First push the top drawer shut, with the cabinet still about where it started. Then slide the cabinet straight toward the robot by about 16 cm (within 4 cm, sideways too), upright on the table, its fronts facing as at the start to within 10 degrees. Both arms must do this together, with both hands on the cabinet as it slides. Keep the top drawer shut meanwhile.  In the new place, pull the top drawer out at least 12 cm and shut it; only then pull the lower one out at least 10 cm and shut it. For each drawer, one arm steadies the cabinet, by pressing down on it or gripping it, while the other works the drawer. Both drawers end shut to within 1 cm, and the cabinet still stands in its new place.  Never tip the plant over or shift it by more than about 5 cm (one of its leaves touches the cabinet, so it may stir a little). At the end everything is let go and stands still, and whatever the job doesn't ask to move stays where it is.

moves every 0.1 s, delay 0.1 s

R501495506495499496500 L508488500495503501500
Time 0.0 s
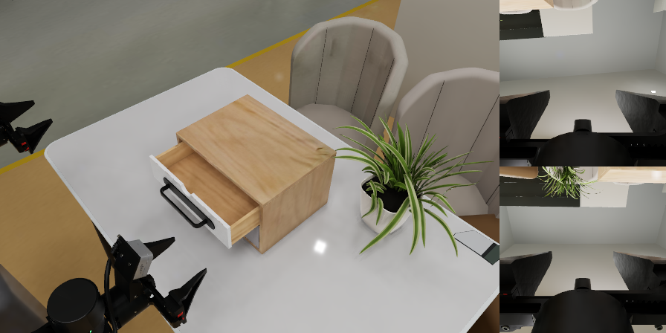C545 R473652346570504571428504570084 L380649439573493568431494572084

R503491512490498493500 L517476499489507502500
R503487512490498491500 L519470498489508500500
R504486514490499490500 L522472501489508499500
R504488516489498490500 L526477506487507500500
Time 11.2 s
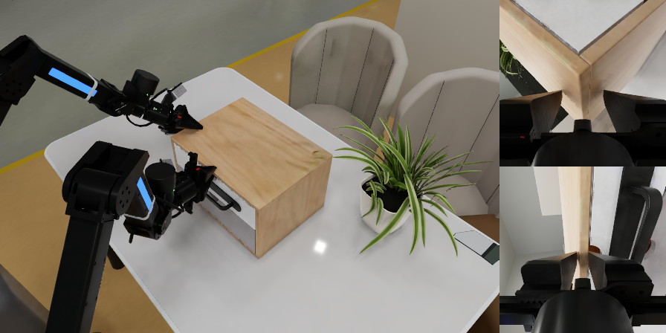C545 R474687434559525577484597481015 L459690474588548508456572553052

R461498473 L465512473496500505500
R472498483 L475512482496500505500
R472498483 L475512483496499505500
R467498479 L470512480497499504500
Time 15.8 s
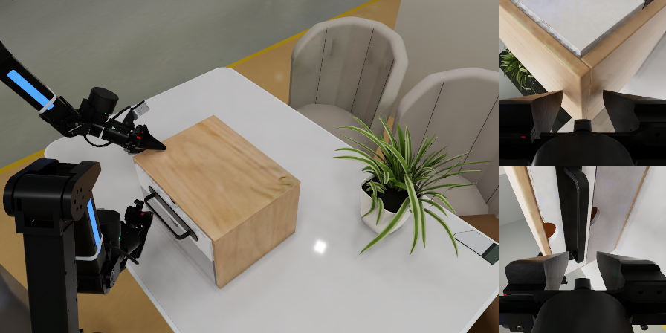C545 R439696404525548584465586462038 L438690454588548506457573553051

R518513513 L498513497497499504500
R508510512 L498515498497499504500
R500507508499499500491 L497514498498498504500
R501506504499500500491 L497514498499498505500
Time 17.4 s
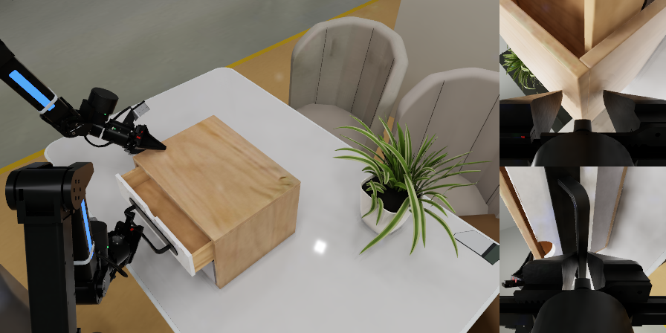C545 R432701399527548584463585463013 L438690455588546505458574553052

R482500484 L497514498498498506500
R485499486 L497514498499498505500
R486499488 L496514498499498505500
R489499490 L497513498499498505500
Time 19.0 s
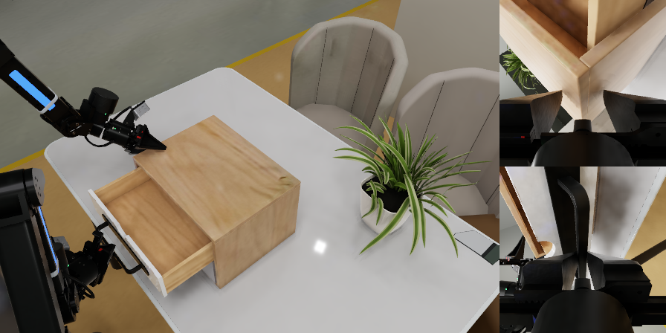C545 R420701388527548584463585463012 L438690455588546505458574553052

L496513498498498506500
L496514498498498506500
L496514498498498506500
L496514498499498505500
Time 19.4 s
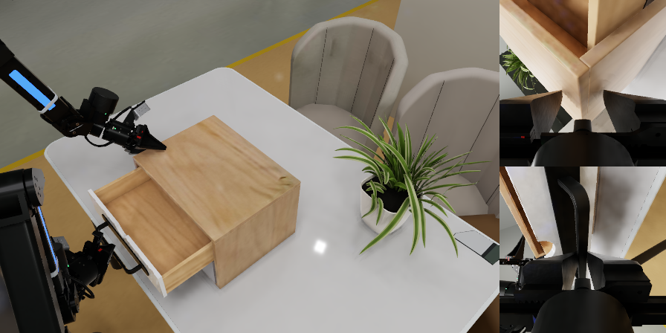C545 R420701388527548584463585463012 L438690455588547505458574553052

L496514498499498505500
L496513498499498505500
L496513498499498505500
L496514498499498505500
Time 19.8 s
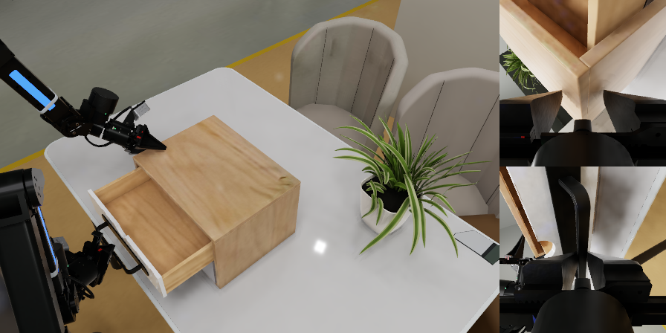C545 R420701388527548584464585463013 L438690455588547505458574553052

R506499505 L496514498498498505500
R511500510 L496514498498498506500
R521499519 L496514498498498506500
R528499525 L496514498498497506500
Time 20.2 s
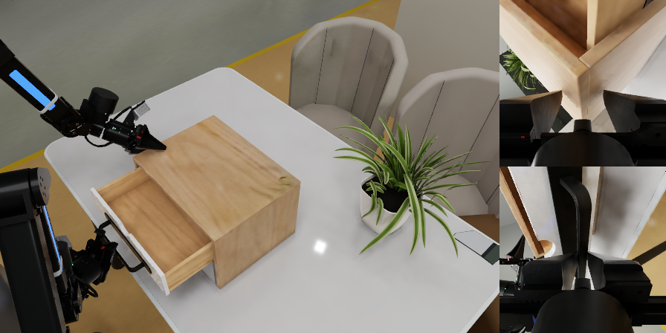C545 R422701390526548584465586462013 L438690455588546505458574553052

R521500519 L496514498499497505500
R521500518 L496514498499497505500
R524500522 L496514498498497505500
R520501517 L496514498498498506500
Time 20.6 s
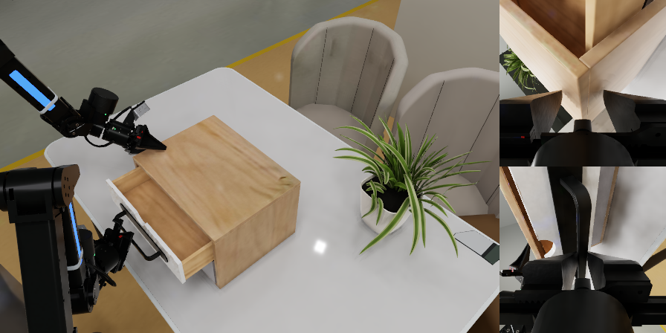C545 R430701397527547584465586463013 L438690455589546505458574553052

R521501517 L496513498498498506500
R525500522 L496514498498498506500
R521502517 L496514498498498505500
R518502514 L496514498499498505500
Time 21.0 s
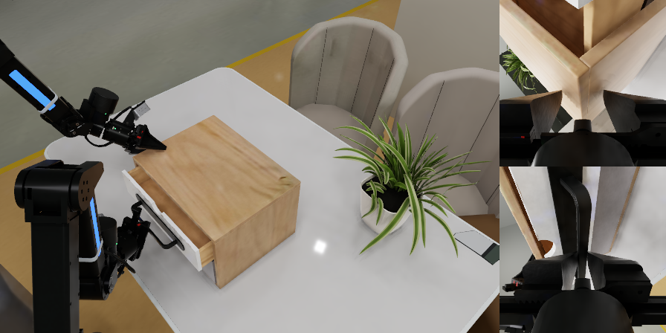C545 R438700404527547584466586463013 L438690455588547505458574553052

R518502516 L496513498499498505500
R518503514 L496513498498498505500
R514503510 L496514498498498506500
R508503505498500502528 L496514498498498506500
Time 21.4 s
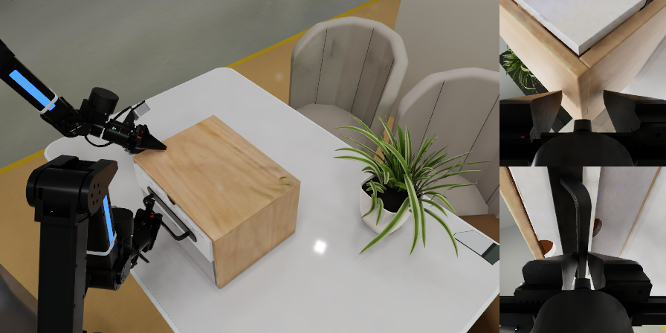C545 R444700409527547584466586463013 L438690455588546505458574553052

R505504503498500502528 L496514498498498505500
R502505500498501504522 L496514498499497505500
R501509497497501506505 L496513498499497505500
R492506487496502507500 L496514498498498506500
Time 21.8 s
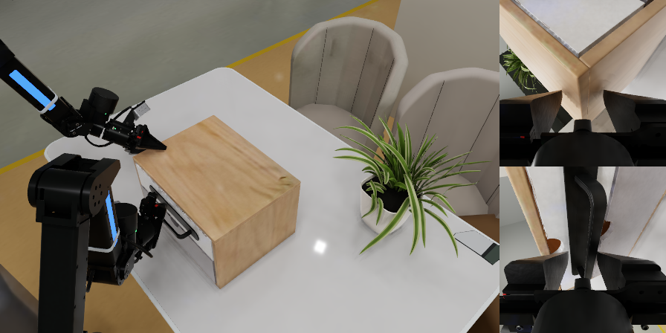C545 R446698412528544585469588464039 L438690455588546505458574553052

R484503478495503507500 L496514498498498506500
R479501476495503507500 L496514498498498506500
R481504477495504506500 L496514498499498505500
R486518481492505507510 L496514498499498505500
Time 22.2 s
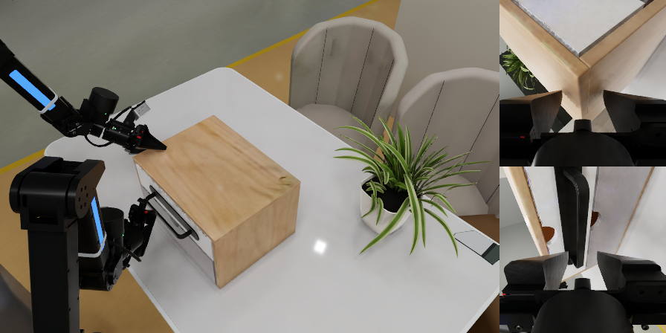C545 R440697405527549583466585461039 L438690455588547505458574553052

R489529486491506508510 L496514498499498505500
R495539490490507509515 L496513498498498505500
R497542493489507509510 L496514498498498505500
R505535499495506503506 L496514498498498506500
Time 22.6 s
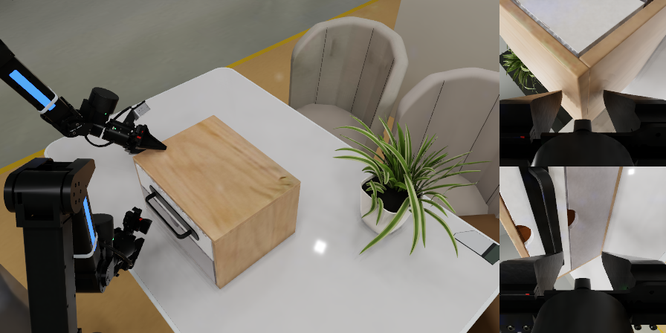C545 R436705402529557577460580456054 L438690455588546505458574553052

R510527505501505498500 L496513498498498505500
R517518510505505494500 L496514498498497505500
R519512513506504493500 L496514498498497505500
R514509509504503495500 L496513498498498505500
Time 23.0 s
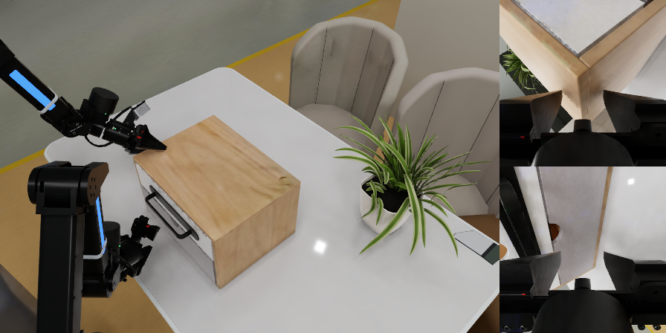C545 R440714405535554576462583459058 L438690455588546505458574553052

R512507506504504494500 L496513498498498506500
R511505506505506493500 L496514498498498506500
R512505504505507493500 L496514498498498506500
R507505501502504497500 L496514498499498505500
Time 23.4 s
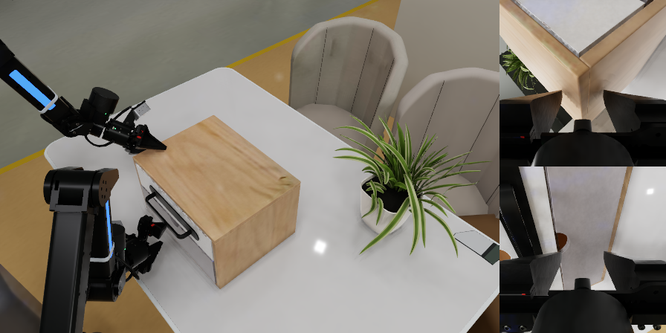C545 R444715408545544578470590467058 L438690455588547505458574553052

R505505501502503498500 L496514497499498505500
R505506502502504497500 L496513498499498505500
R507506502502505496500 L496513498498497505500
R507505502502504496500 L496514498498497506500
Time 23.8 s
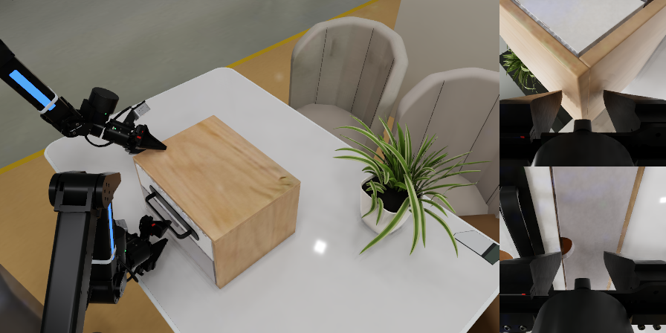C545 R446714410551537578476593472058 L438690455588546505458574553052

R507506502502504496500 L496514498498498506500
R505505500502503498500 L496514498498498506500
R503505498 L496514498498498505500
R501504498 L496514498498498505500
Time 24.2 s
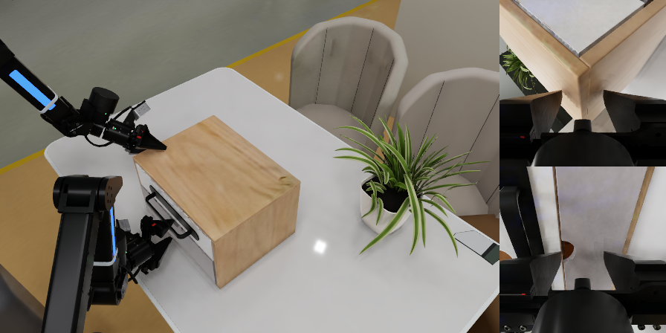C545 R448715410556531577481595475058 L438690455588547505458574553052

R501503499 L496513498499498505500
R500503499 L496513498499498505500
R500503499 L496514498498498505500
R501502499 L496514498498497505500
L496513498499498505500
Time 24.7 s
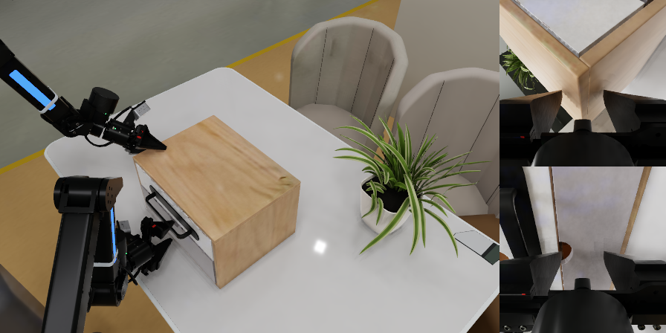C545 R448716410556532577480595475058 L438690455588547505458574553052

L496513498498498505500
L496514498498498505500
L496514498498498505500
L496513498498498505500
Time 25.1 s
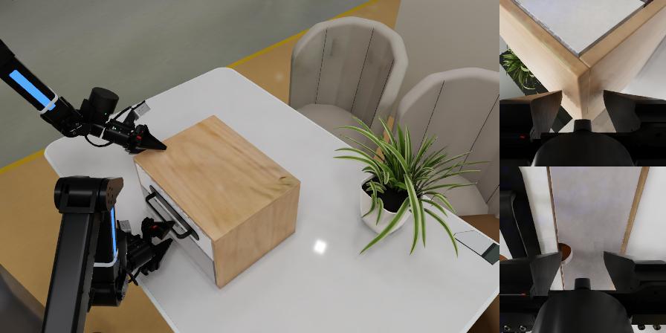C545 R448716410556532577479595476058 L438690455588546505458574553052

L496513498498498505500
R501501502499501500500 L496514498498498505500
R502501504499503499500 L496514498498498505500
R505505505498506498500 L496513498498498505500
R507508505497508497500 L496513497498498505500
R506506503498506498500 L496514497498498506500
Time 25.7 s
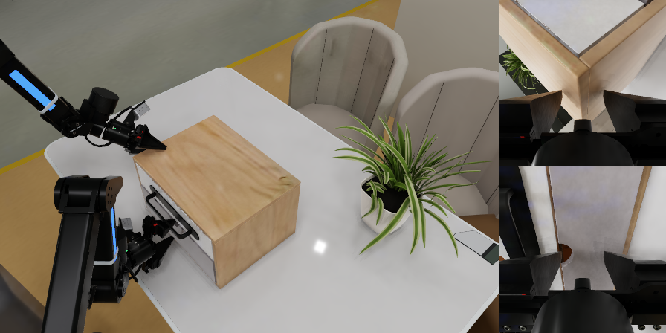C545 R449716412559531575479595478058 L438690455588546505458574553052

R504508500497504499500 L496514498498498506500
R503509499497502500500 L496514498498498505500
R502511499497502500500 L496514498499498505500
R501513499496501500500 L496513498499498505500
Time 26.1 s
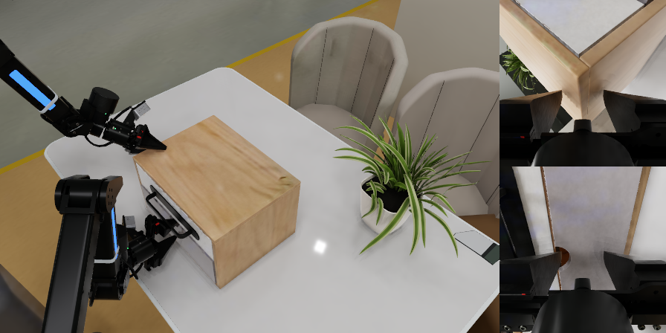C545 R450717413562530572479595479058 L438690455588547505458574553052

R501514498496501500500 L496513498498497505500
R501515498495501500500 L496514498498497505500
R501514496494501500500 L496514498498498505500
R501513495493501500500 L496513498498498506500
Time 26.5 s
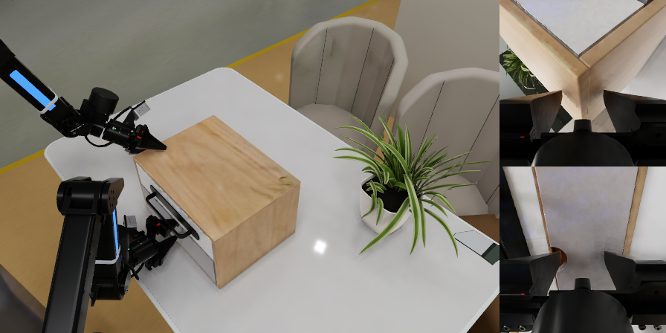C545 R450718414563528572478596481059 L438690455588546505458574553052

R501513495493501500500 L496513497498498506500
R501513495493501500500 L496514498498498506500
R500513495493500500500 L496514498498498505500
R500513494493500500500 L496514498499498505500
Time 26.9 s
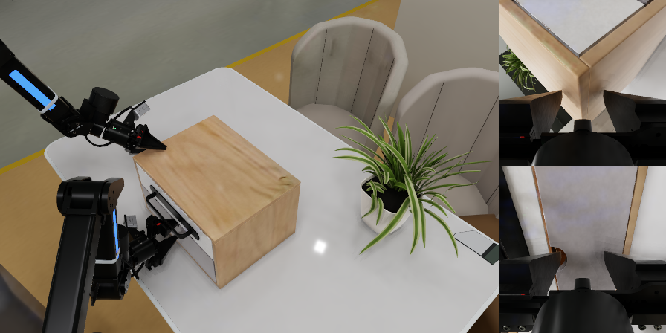C545 R451718414563528572478596481059 L438690455588547505458574553052

R500512495494500500500 L496513498499498505500
R500511495494500500500 L496513498499498505500
R500511496495500500500 L496514498498498505500
R500511495495500500500 L496514497498498505500
R500511495495500500500 L496513497498498505500
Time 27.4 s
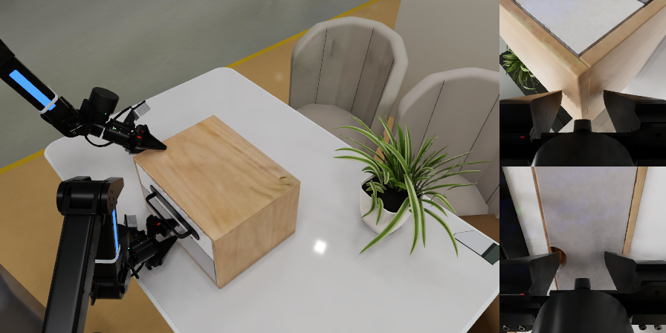C545 R451718414564528571478596481059 L438690455588547505458574553052

R500510495495499500500 L496513498498498505500
R500510495495499500500 L496514498498498505500
R500510495495500500500 L496514497498498505500
R500510495495500500500 L496513498498498505500
R500510495495500500500 L496513498498498505500
R500510495495499500500 L496514498498498505500
R500510495495500500500 L496514497498498506500
R497512493495496501500 L496513497498498505500
R494513491496493502500 L496514498498498505500
R491514490496490503500 L496514498498498505500
R490516489495490503500 L496513498498498505500
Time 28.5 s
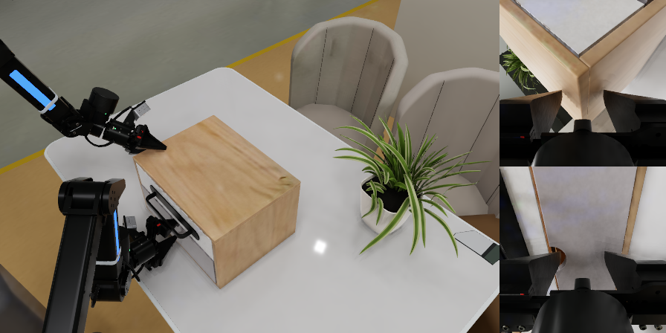C545 R450719414560528575478596482060 L438690455588547505458574553053

R490516488493491505500 L496513498498498505500
R488516487491492506500 L496514497498498506500
R487516485490493508500 L496514497498498505500
R487516485489494508500 L496514498498498505500
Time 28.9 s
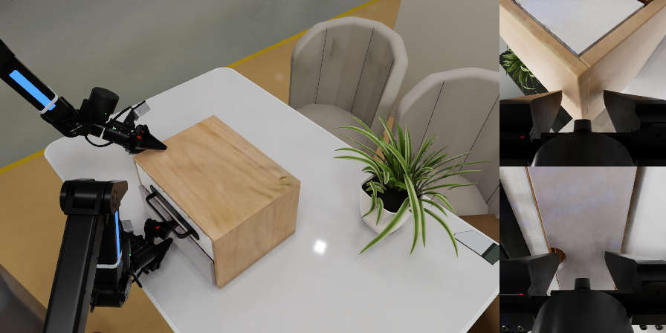C545 R448718412553532579474594479061 L438690455588547505458574553053

R488517485488494508500 L496513498498498505500
R488517485488494508500 L496513497498498505500
R487517485488493508500 L496514498498498505500
R486517484488493509500 L496514498498498506500
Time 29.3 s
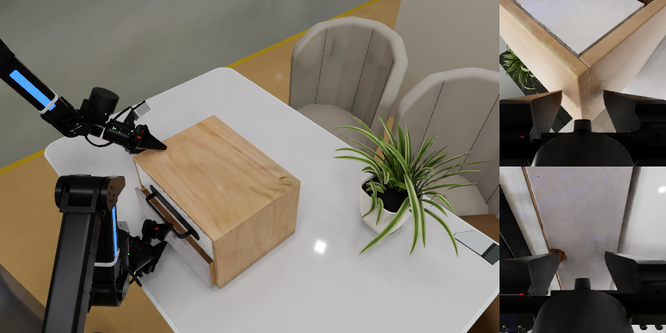C545 R445718410546540579467591474061 L438690455588546505458574553053

R484516482487494510500 L496513497498498505500
R483515481486495510500 L496514497498498505500
R482515480485496511500 L496513498499498505500
R481514480484497511500 L496513498498498505500
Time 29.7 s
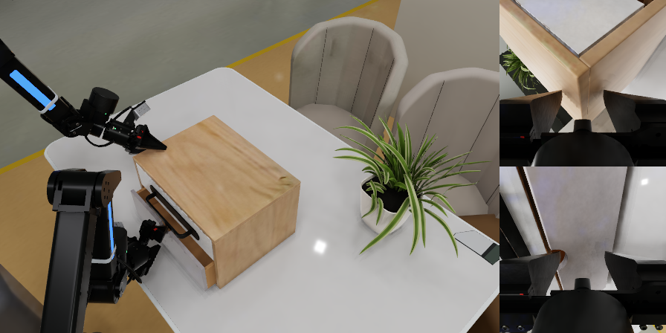C545 R442718407539550578459585466060 L438690455588546505458574553053

R480513479484497511500 L496514498498498506500
R480513479485496511500 L496514497498498505500
R475510475488496508489 L496514497498498505500
R470507472491496505489 L496513498499497505500
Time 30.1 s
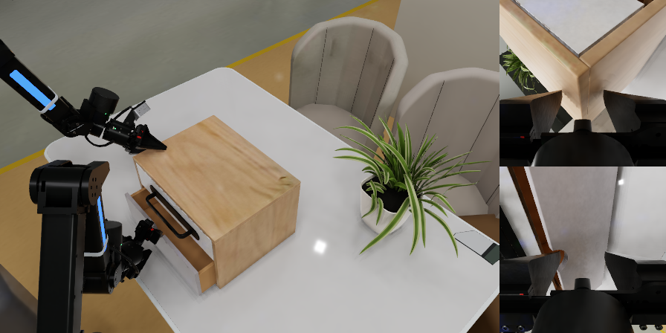C545 R439718403533561572450576458059 L438690455588547505458574553053

R467505469493496503483 L496513498498498506500
R468504470494495503488 L496514498498498506500
R474503475494496503482 L495514497498498506500
R479501480495496502487 L496514497499498505500
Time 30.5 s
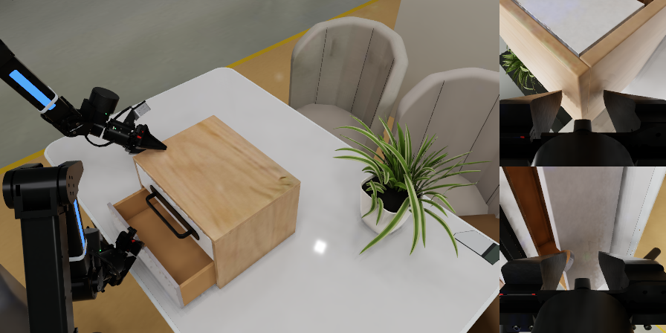C545 R430716395532564570449574456041 L438690455588547505458574553053

R490490490495496502490 L496514498499498505500
R498479498496496501495 L496514498498498505500
R496481497499498500481 L496513497498498505500
R489486497502499500483 L496513497498498505500
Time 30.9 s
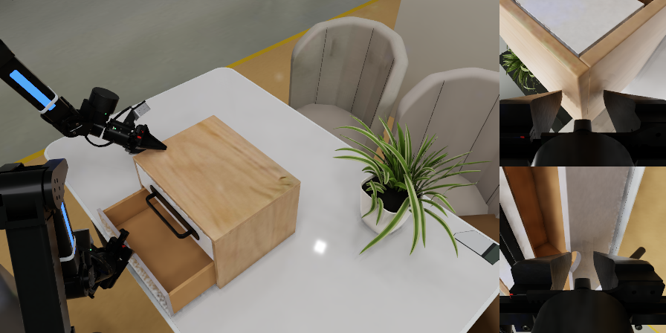C545 R427713390529570565449569449026 L438690455588547505458574553053

R484489498504499501490 L496513498498498505500
R489497500503499501486 L496514498498498505500
R495498508505500501487 L496513497498498505500
R498497512506500501500 L496513498498498505500
